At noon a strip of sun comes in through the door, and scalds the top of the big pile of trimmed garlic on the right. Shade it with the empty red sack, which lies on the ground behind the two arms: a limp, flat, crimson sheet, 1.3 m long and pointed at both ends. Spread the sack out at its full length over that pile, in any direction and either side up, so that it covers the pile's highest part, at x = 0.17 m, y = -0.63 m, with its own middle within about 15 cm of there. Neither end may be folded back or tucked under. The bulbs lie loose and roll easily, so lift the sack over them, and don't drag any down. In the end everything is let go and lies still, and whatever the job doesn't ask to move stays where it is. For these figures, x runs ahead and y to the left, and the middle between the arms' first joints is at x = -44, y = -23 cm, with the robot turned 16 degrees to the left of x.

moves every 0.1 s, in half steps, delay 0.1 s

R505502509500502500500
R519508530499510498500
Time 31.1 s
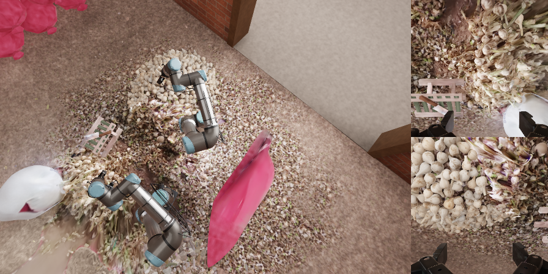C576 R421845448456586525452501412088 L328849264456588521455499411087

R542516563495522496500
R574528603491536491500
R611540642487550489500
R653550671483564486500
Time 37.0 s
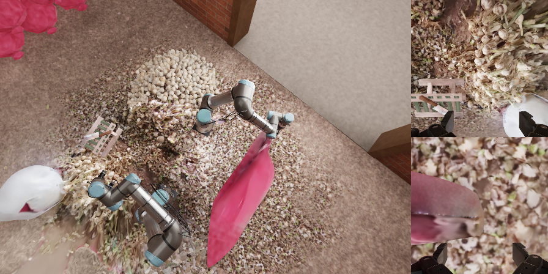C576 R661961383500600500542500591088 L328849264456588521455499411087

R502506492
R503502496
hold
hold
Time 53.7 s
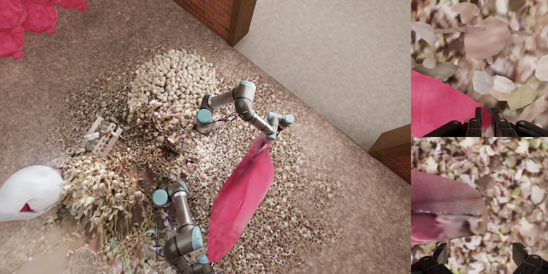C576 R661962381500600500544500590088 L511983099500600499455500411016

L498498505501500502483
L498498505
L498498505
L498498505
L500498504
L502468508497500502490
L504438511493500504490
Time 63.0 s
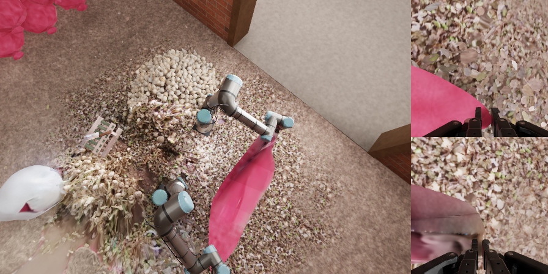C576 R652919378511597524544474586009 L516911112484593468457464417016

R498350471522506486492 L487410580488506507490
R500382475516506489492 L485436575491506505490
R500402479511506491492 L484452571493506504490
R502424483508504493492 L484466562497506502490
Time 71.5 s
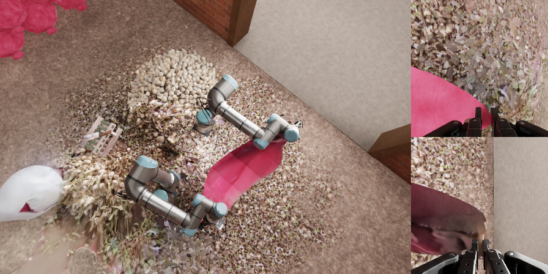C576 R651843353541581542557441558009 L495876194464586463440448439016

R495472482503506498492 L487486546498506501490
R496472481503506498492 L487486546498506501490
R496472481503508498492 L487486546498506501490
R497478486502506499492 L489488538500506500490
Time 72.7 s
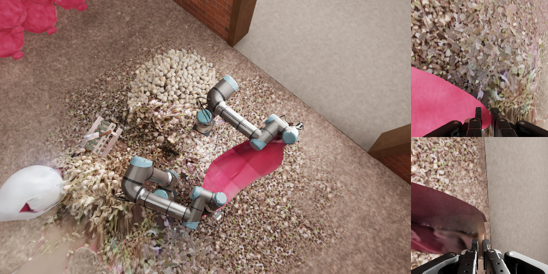C576 R649834347546579541559438552009 L491872209460585465436447444016

R494478485502506499492 L489490538
R494480485502506499492 L489490538
R493480483502506499492 L490490540498506501490
R492478482502506499492 L489488543498506501490
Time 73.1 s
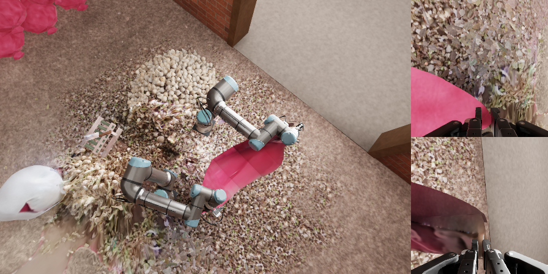C576 R648831345548578540560438550009 L490871214459584466435447446016

R491478480502508499492 L489488545498508501490
R491476480502508499492 L487488546500508500490
R491476480501508497492 L487490546500508500490
R491476480503508496492 L487490546500508500490
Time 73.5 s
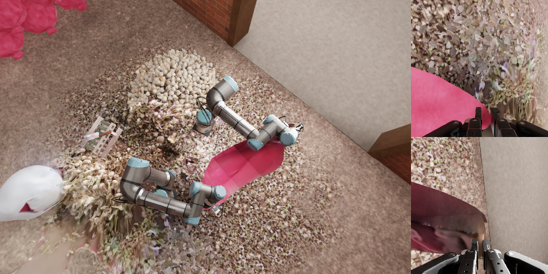C576 R647828343550578539561437548009 L488870219457584467434446448016

R491476480503508496492 L487490546500508500490
R493480483502506499492 L489490538498506501490
R493482483502508499492 L489490538498506501490
R492482482502508499492 L489490538498508501490
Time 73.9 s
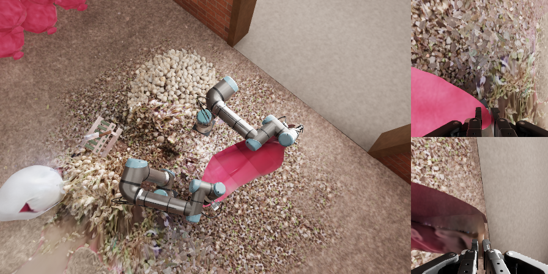C576 R646826341552577538562436545009 L487869225456584468432446450016

R491482480502508499492 L487490542500508500490
R490480478502508499492 L486490545500508500490
R490480478502508499492 L487492546500508500490
R488478479501508497492 L487492546500508500490
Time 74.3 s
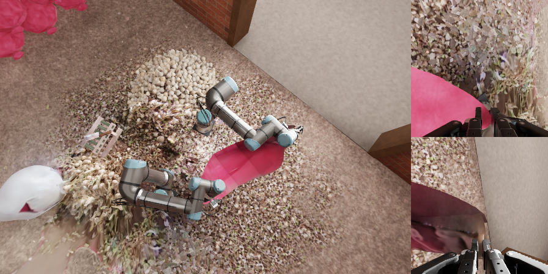C576 R645823338553576536563435543009 L485867230455584469431446453016

R488478479503510496492 L487492546500508500490
R488478479503510496492 L485490547500510500490
R492482482502508499492 L487492539500508500490
R491484480502508499492 L487492539500508500490
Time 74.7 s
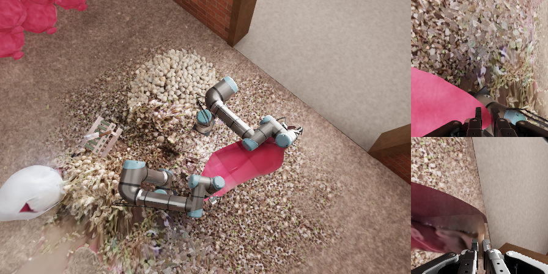C576 R644820336556575535564434540009 L484866235454584471429445455016

R489484481502508499492 L487492539500508500490
R488484479502508499492 L486492540498508501490
R486482478501510497492 L483492544498508501490
R486482478501510497492 L483492544498510501490
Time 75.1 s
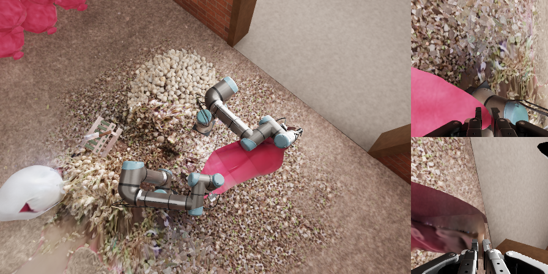C576 R642818334557575533565434538009 L482866240453584472428445458016

R485482477501510497492 L482492546500510500490
R486484476501510497492 L482492546500510500490
R486484476502510499492 L482492546500510500490
R489486481502508499492 L486492537500508500490
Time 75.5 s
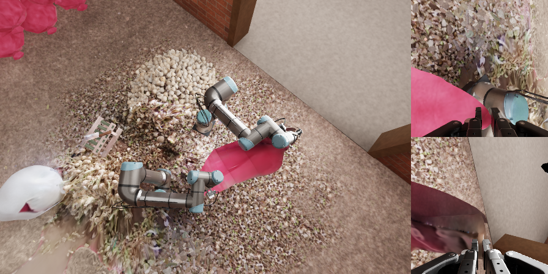C576 R640816331559574531566433535009 L480865246451583474426445461016

R487486480502508499492 L485492538500508500490
R487486480502508499492 L484494537500508500490
R484486479502508499492 L481494540500508500490
R483486477503510496492 L479494541500510500490
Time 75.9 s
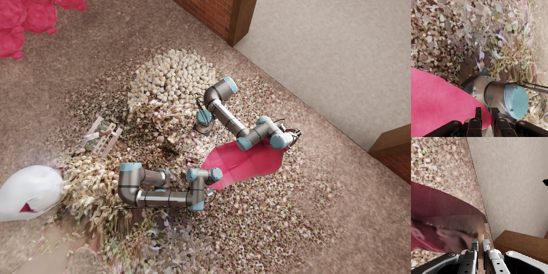C576 R639814328561574529566433532009 L478864251450583476425445464016

R483486477503510496492 L479492544500510500490
R482486476503510496492 L479492544500510500490
R482488476501510497492 L479492544500510500490
R482488476502510499492 L479492544500510500490
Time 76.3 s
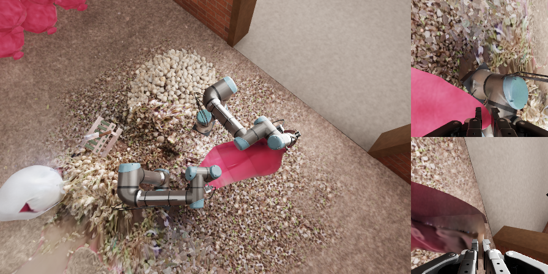C576 R637812326563573528567431529009 L476863256449583478424445467016

R487490480502510499492 L482494538500508500490
R486490478502510499492 L481494536500508500490
R484490479501510497492 L479496537500510500490
R481492478501510497492 L478496538500510500490
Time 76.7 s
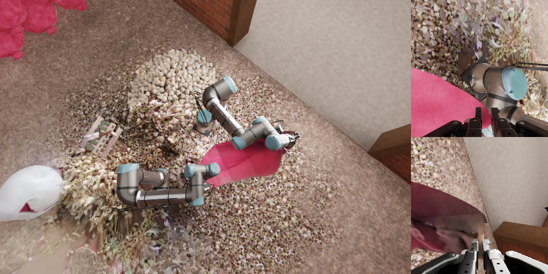C576 R635810324564572525567431526009 L473862261449583480422445469016

R480492477501510497492 L474494540500510500490
R479492475501510497492 L474494540500510500490
R479492475502510499492 L472494541500510500490
R479492475502510499492 L472494541500510500490
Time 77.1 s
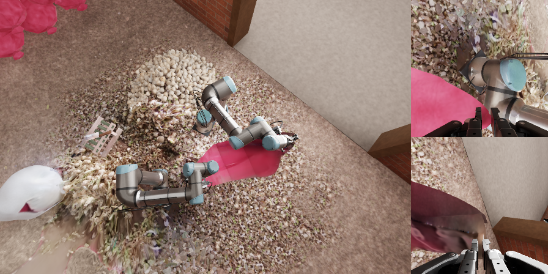C576 R632809321566571523568430523009 L470862265448583482421445473016

R477492476502510499492 L472494541500510500490
R482494480502508499492 L477494533499510498490
R480494481501510497492 L475494532499510498490
R479496479501510497492 L472496532499510498490
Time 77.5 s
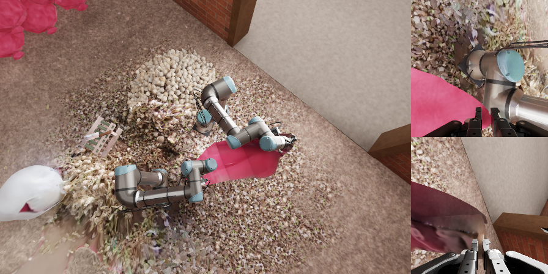C576 R629807318568571520568430520009 L467861270447583484420445477016

R477496479501510497492 L470496533500510500490
R476496477501510497492 L467496535500510500490
R476496477501510497492 L465496536500510500490
R476496477501510497492 L465498536500510500490
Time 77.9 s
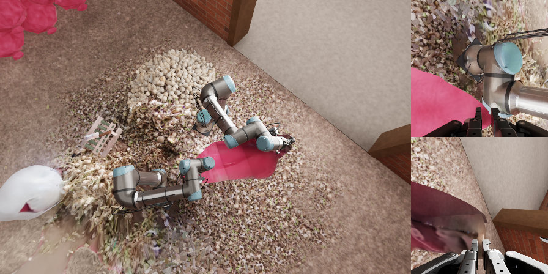C576 R627807316569570517568429518009 L464861274447583486419445480016

R475498475503510496492 L465498536500510500490
R475498475503510496492 L465498536500510500490
R479498479501508497492 L471498530500508500490
R478500480501508497492 L470498528500508500490
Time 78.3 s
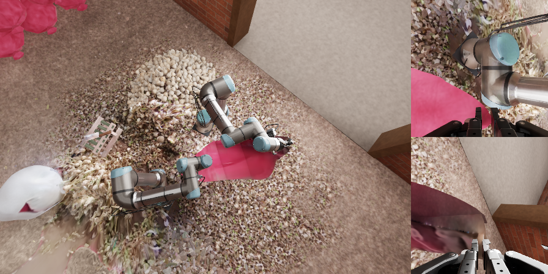C576 R624806313571569515568428515009 L460860278446583488418445483016

R476500481502508499492 L467498527502506499490
R475502480502508499492 L464498527502508499490
R472502479501508497492 L460498527502508499490
R472502479501508497492 L458498528500508500490
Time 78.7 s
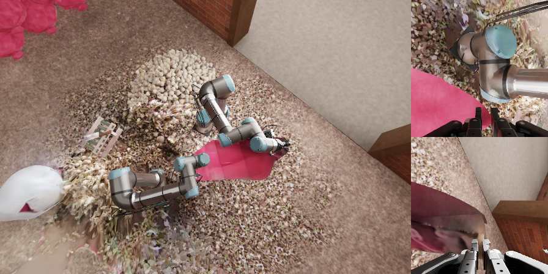C576 R620806311572569512567427512009 L456860282446584491418445486016

R470502480501508497492 L458498528500508500490
R472502479501508497492 L458498528500508500490
R470502480501508497492 L459498530500508500490
R476504481501508497492 L465500524500508500490
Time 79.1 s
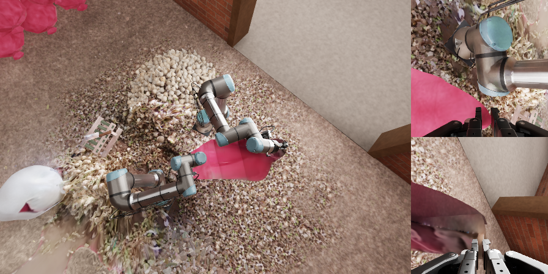C576 R617805309573568510567426510009 L451860285446584492417445488016

R476504481501508497492 L464500522499506498490
R474506482501508497492 L463500520499506498490
R472506483501506497492 L460498522499506498490
R471506482501506497492 L458498523500506500490
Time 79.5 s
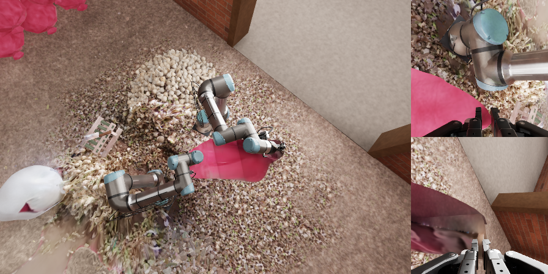C576 R614806307574567508566426508009 L447860288446584494417445491016

R470508483501506497492 L457498522500508500490
R470508483501506497492 L455498523500508500490
R470508483503508496492 L455498523500508500490
R469508481503508496492 L455500523500508500490
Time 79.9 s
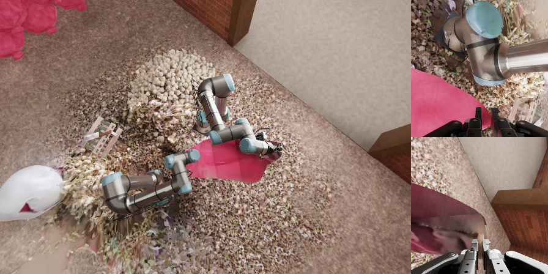C576 R610806305575566506566425506009 L441859291446584495416446494016

R475506484501506497492 L462500519
R473508485501506497492 L461500517
R473510485 L461498517500504500490
R472510486501506497492 L459498516502504499490
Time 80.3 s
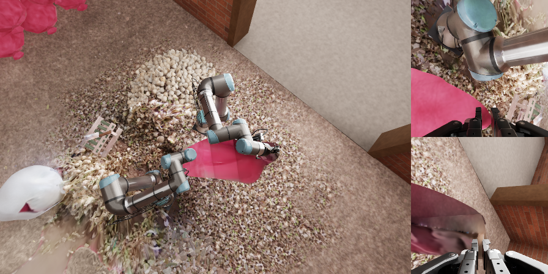C576 R607807303576565504565424504009 L436859294446584497416445496016

R469512485 L457498517501506497490
R469512485501506497492 L455498518
R467512486501506497492 L455498518499506498490
R467512486501506497492 L455498518
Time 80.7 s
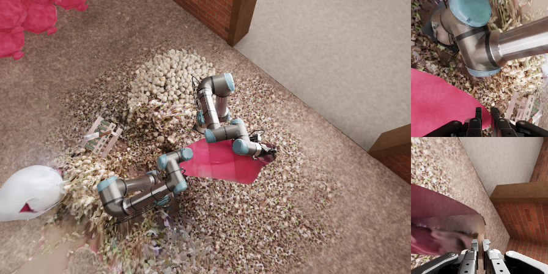C576 R603807301577564502564423502009 L431859296446584498416446497016

R467512486501506497492 L454496516500506500490
R473510488 L462498514
R473510488 L462496514
R473512488503504496492 L459496513
